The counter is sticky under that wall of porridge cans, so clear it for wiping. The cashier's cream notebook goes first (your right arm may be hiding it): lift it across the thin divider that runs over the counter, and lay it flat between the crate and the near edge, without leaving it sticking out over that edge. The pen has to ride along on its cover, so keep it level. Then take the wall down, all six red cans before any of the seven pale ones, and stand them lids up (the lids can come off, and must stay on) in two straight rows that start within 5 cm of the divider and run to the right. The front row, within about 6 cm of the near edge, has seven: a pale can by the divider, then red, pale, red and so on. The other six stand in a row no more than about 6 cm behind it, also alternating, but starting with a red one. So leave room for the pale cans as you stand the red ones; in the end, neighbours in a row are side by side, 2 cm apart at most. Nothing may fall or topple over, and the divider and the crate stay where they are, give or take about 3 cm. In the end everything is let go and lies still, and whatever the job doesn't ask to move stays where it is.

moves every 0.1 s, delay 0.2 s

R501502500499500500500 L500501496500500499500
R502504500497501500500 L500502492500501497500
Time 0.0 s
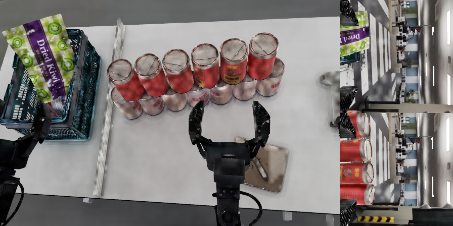C566 R508654325508500600600501492100e510631180 L395644328512503599599503488099e381629180

R505509499493501501500e522498499 L501506482499502494494e479488489
R508512499490502501500e529497499 L501509474498502491494e472483485
R506514499488501500500 L505514467497504490488
R506515499488502501500 L506515465497504488490
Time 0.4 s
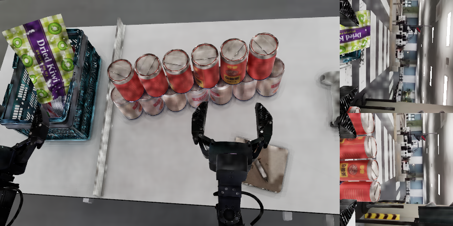C566 R511657325510507599599501490100e514630179 L395645323514501599599496486097e377626178

R508512499490502501500e522498504 L503514470497503490494e482483487
R510513499489502502500e529498507 L505515471497503489491e478484491
R508515500487501501500 L509517469497504488493
R507512500488502501500 L510519471496503488495
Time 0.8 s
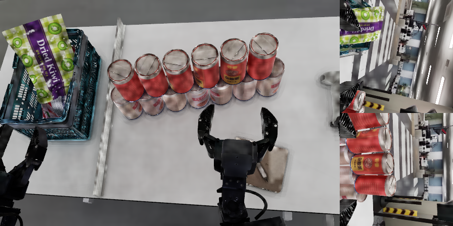C566 R514664324513525596599501487100e521630180 L397649311519501598596480482086e372619171

R511512501488503502500e515503514 L511520473496503488494
R512516501486503503500e517504518 L514521473496504486495e492494498
R511511502489502501500 L512520479496503488500e489496501
R511510502490502501500 L516521481496504489495
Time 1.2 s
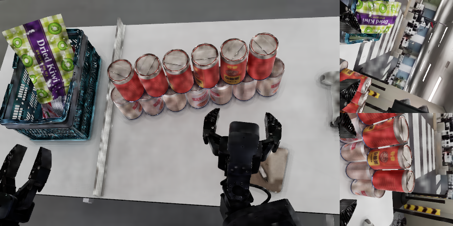C566 R517672323514544589599501483100e527630185 L401655300524501597590461478079e370616167

R512516500487503502500 L519522480496504486500
R511512501489503502500e507505521 L515520483496502489500
R511511503489503502500e509505524 L515520483496502489500
R514518501486503502500 L517521481496503486500e498504505
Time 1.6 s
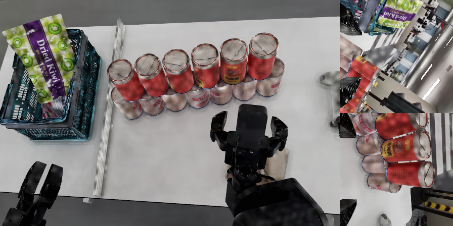C566 R521678322516560579598500480100e528633192 L407663292529501596580445477073e369615168

R512512502489503502500 L515520484496503489500e495504506
R512512502489503503500 L517520484495504489494
R512517501487503504500e503504532 L518522481495504486494
R512513502490503503500e507501527 L516520483495503489495
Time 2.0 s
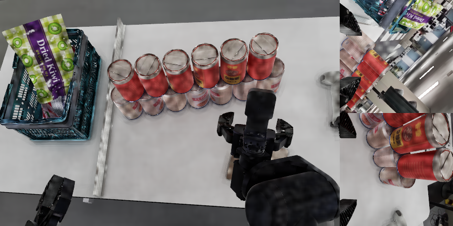C566 R525685322516573566597499477100e529635202 L413671286533501595568430477072e370617169

R513514502489502502500 L516520484495503490495
R511517500487503503500 L518521482495504487500e501506506
R510512503490503503500 L516520483495503489500e499506507
R507509502492502503500e514495520 L518520484495504490500
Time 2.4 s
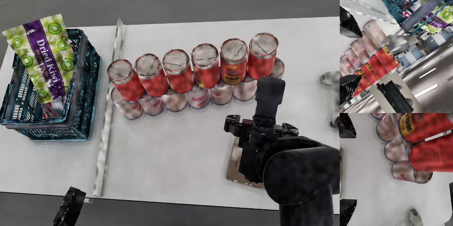C566 R529691321515585551597499474100e530636213 L420678279537500593553418479066e372618169

R507510500492502503500e519493517 L520522483495504488500
R508510499493501501500 L518520485495504490500
R503507500496500501500 L520520487495504491493
R502504501498500501500 L523522488495504490493
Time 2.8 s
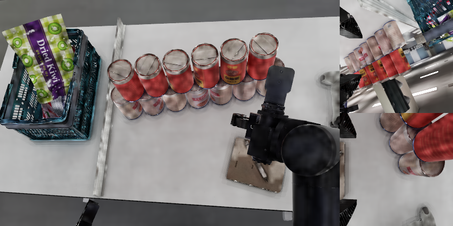C566 R532696321513591540596499471100e532635222 L427686272542500591538409482064e373621172

R501503500498501501500e516493504 L525522487494504490495
Re518493502 L525522489494504491495e507512515
R502502499 L527523490495504492500e509514518
R499501499 L531523490496505492500
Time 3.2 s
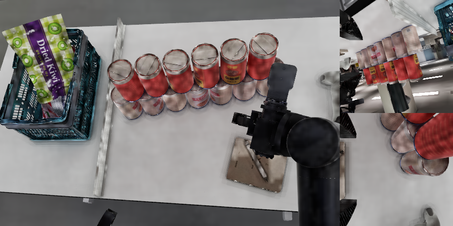C566 R533697322512592537595500470100e535634224 L436695268546500589524404488058e377625175

L520515494497503495500
L518515494496503495500
Re508496500 L521517493496503494500
Re509496500 L524518493496503494500
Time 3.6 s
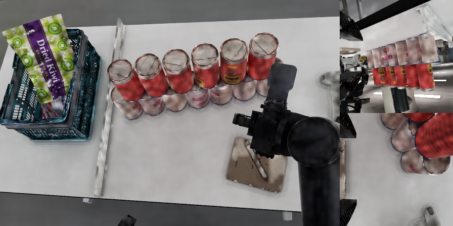C566 R533697321512592537595500470100e537633224 L445702265551500586514401492055e382629181

R501502499 L517514496497502496500e506509517
R499501499 L512511496497502497495e502508516
L514508495498503497495
L511508496498502497500
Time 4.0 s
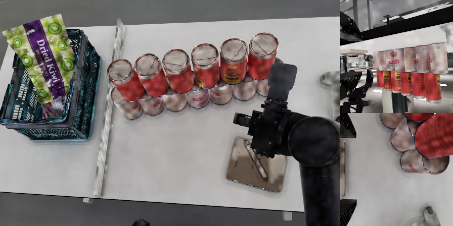C566 R533697321512592537595499470100e539632224 L453708263553500585506400497054e386633186

L509507497
L506506498499501499500
L506505498499501498500e500504509
L506505498499501498500e500504511
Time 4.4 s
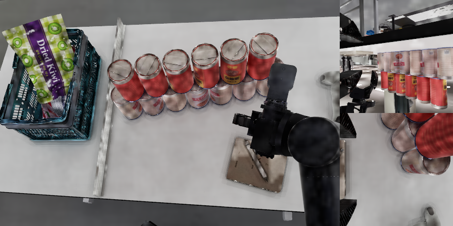C566 R533697321512592536595500470100e539632224 L457711262555500583502400499050e388634190

Re506497501 L508504497
Re506497501 L506504498499502499500
L503503499
hold
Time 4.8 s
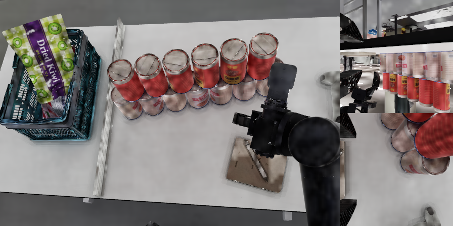C566 R533697321512592537595500470100e540632224 L459712261556500583500400500050e389636193

hold
hold
hold
R501502499500501500500
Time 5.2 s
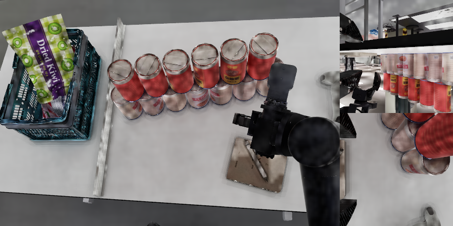C566 R533697321512592537595500470100e540632224 L459713261557500582500400500050e390636194

R502503498500503500500
R505506495500508500495
R508508493500512500495
R510511490500516501490
R512512490500519501492
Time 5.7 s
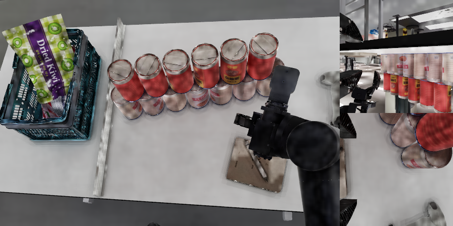C566 R534699320515592535593499463098e538633222 L459713261557500582500400500050e390636194

R513514488500520500489
R513514488500520500492
R512515487500520501490
R513514487500520501493e492502493
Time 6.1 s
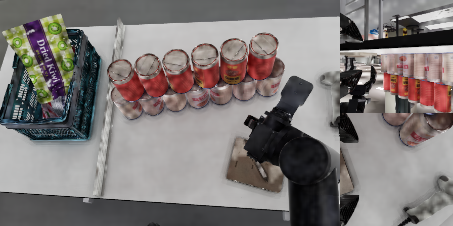C566 R539704316524592531580499440087e532636218 L459713261557500582500400500050e390636194

R513515487499519500490e496501494
R511515488499518500493
R507516491500515500492
R506516493500512500495
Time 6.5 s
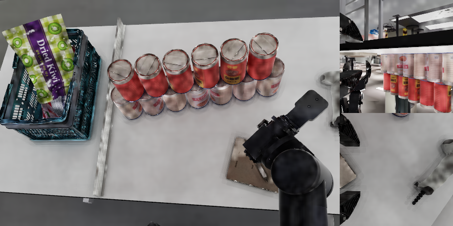C566 R545709311531592523560500420077e527637215 L459713261557500582500400500050e390636194

R504514495500507501500e507498500
R502512498500503501500e513497500
R499509499
R492507499
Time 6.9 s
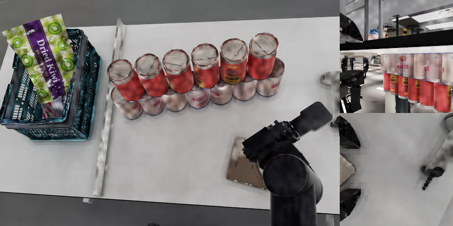C566 R547715309533593518547500412071e525638215 L459713261557500582500400500050e390636194

R488502499
R485500497e505499494
R480500494500499500500e506498492
R478500493500497499500
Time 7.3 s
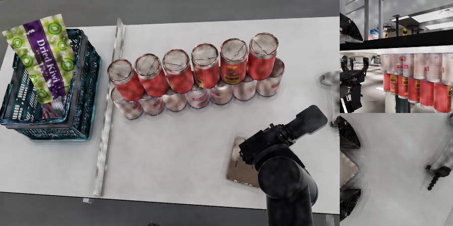C566 R544718308533593517547500412071e526637215 L459713261557500582500400500050e390636194

R472501493500496500500
R471500492500497501500
R471500492500497501500e500499492
R471500492501497500500e503499493
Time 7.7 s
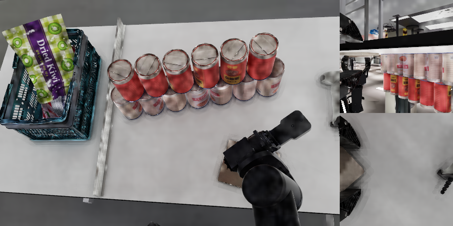C566 R536717305534592518550499413071e526637212 L459713261557500582500400500050e390636194

R472500492500496500500
R471500491500496500500
R472500492500496500500
R470501492500496501500
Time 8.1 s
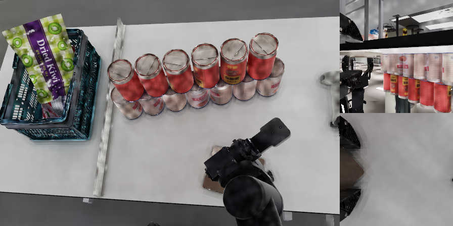C566 R526717301533592520553499415071e525637209 L459713261557500582500400500050e390636194

R471500492500497501500e500500497
R470500491500497501500e501499498
R471500492500496500500
R471500492500496500500
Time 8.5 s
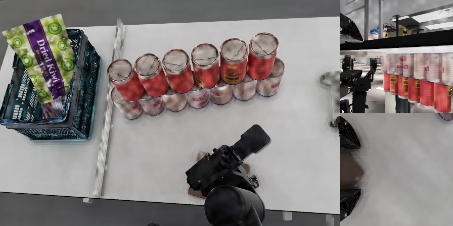C566 R515717298532592521556500417071e523638206 L459713261557500582500400500050e390636194

R470500492500497501500
R470500491500497501500
R471500491500496501500e499500500
R471500491500496501500e501500502
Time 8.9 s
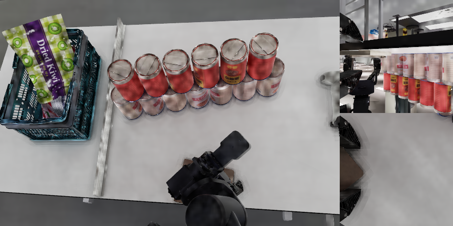C566 R505717295531592523560499420071e521638205 L459713261557500582500400500050e390636194

R472500493500496500500
R472500493500497500500
R476500494500498501500
R481501494500498501500
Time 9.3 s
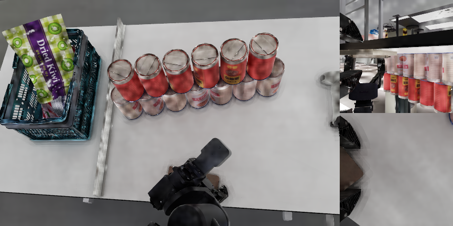C566 R494717291530592524564499423071e519638205 L459713261557500582500400500050e390636194

R489501496e504500505
R493500498e507500507
R500497502
R502494504
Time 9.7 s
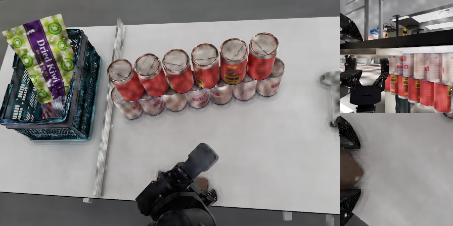C566 R488717289529593525565500424071e518638205 L459713261557500582500400500050e390636194

R507486507500498500500
R511479509501497499500
R517472511502493499500
R519470510502489499500
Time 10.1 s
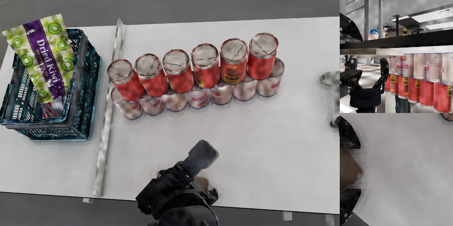C566 R490714290529593524566499425071e521638206 L459713261557500582500400500050e390636194

R526470512503485498500
R528473511503482498500
R531474512503481498505
R531474512503481499505
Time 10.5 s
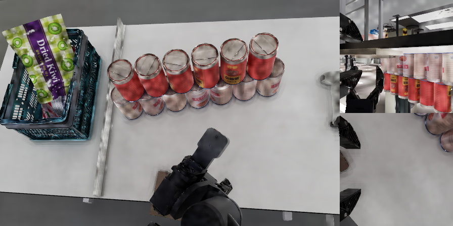C566 R498704293525592531579499439071e535634207 L459713261557500582500400500050e390636194

R531474512504481499506
R531474512504481498500
R530475510504481498500
R530475510504481499500
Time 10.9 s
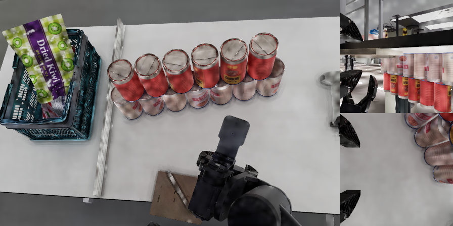C566 R509694297516590540593500463076e554622209 L459713261557500582500400500050e390636194

R531475509503480499500
R532475509503480498500
R532475509503481498506e530444505
R530476508503481499506e526437507
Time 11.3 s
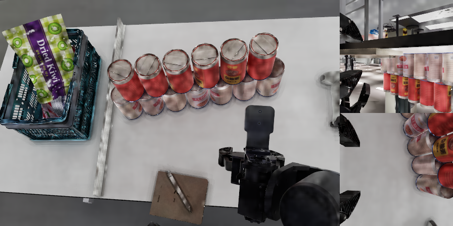C566 R521685301504588547600501491077e571603212 L459713261557500582500400500050e390636194

R531476509504481499507
R526479508503483499500
R517489502501488498500
R519490501501490499500e497514475
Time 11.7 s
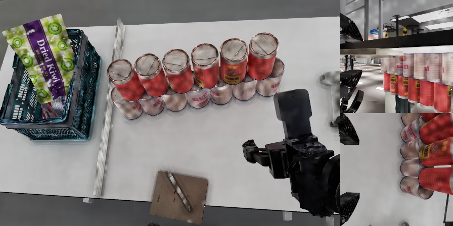C566 R532675305490585551598501518083e581579215 L459713261557500582500400500050e390636194

R519485505502489501500
R517486508502492500500
R512491505501496500500
R504496502
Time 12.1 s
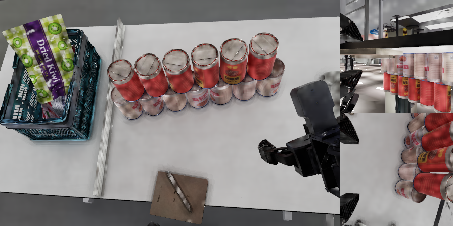C566 R538671306482585550594500534085e581579209 L459713261557500582500400500050e390636194

R502498501
hold
hold
hold
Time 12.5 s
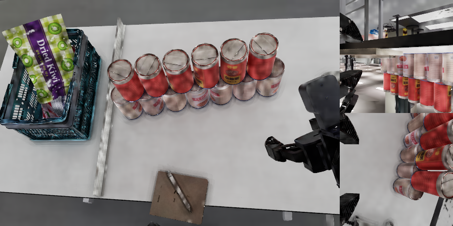C566 R540669307481585550593500536085e581579208 L459713261557500582499400500050e390636194

hold
L502500502
L504501504
L507503508500500500493
L509504511500500500493
L511503515500500500488
L513503517500500500492
L511502516500500500491
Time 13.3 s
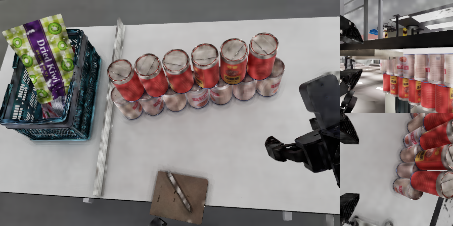C566 R540669307481585550593500536085e581579208 L462714264557500582499400500044e393637197

L509501514500500501494e503503514
L505501509500500501495e499503512
L507499504
L502500501500501500466
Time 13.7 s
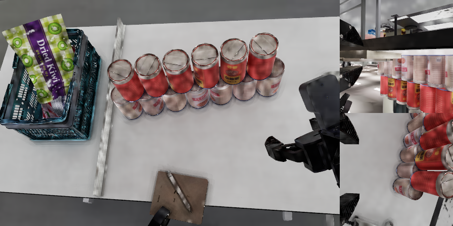C566 R540669307481585550593500537085e581579208 L466715271556500583499400501034e396638201

L500501501500500500467
L500500500500500500477
L500499500500500500488
L500498500500500500488
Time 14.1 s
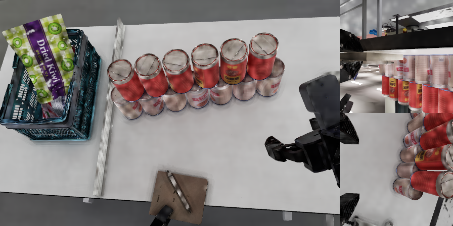C566 R540669307481585550593500537085e581579208 L467715271557501582500400501012e396639203

L500499500500500500488
L501496500
L501494500
L500487500
